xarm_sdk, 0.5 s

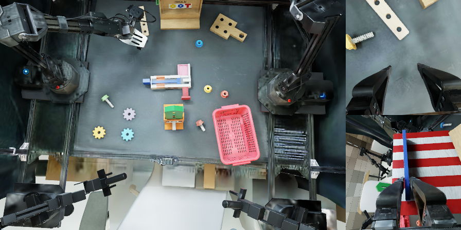R 270 -74 322, -51 80 -31, 58 5 -81, 8. L 184 169 52, 30 -17 -94, -40 -92 4, 49. Camera -311 -21 1048, 18 1 -98, 6 -100 0
right.set_servo_cartesian([270.1, -73.9, 322.3, -111.1, -29.6, 43.2])
right.set_gripper_position(117)
left.set_servo_cartesian([184.3, 169.3, 51.9, 177.7, -19.8, -22.6])
left.set_gripper_position(710)

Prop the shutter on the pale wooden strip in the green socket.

right.set_servo_cartesian([270.3, -73.9, 322.4, -111.0, -29.5, 43.1])
right.set_gripper_position(0)
left.set_servo_cartesian([275.2, 146.6, 53.8, 179.7, -24.2, 11.5])
left.set_gripper_position(672)
